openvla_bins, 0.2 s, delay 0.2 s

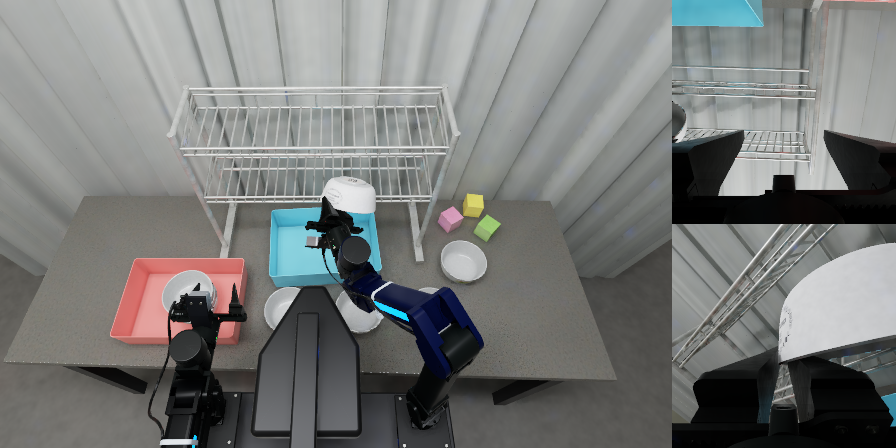R -23 -56 930, -31 -86 41, 70 9 71, 7. L -287 154 915, 2 -78 63, -100 1 4, 84. Camera 1142, -1 -55 -84

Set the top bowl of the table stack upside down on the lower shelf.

148 124 137 138 131 122 0 128 128 128 128 128 128 255
